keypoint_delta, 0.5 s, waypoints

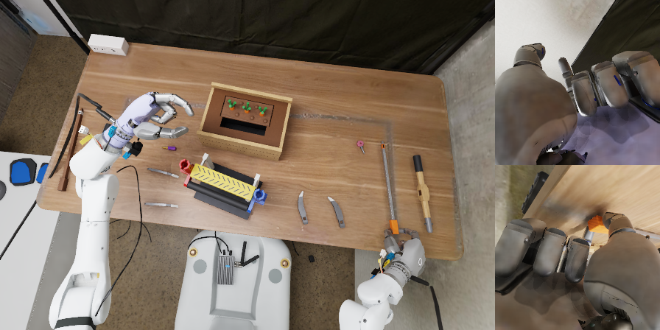R 483 866 15, 4 87 49, -100 1 7, 17, tips -60 -147 228, -57 -173 229, -30 -142 132, -10 -145 128, 10 -152 121. L -135 525 244, 95 10 -30, 31 -19 93, 25, tips -55 156 214, -54 191 216, -24 158 120, -4 160 116, 15 166 107. Camera 882, 0 96 27, 100 0 0

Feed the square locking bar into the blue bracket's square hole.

R498466500484500503519499501r500500500l500500500 L502502499500500501500500501r500500500
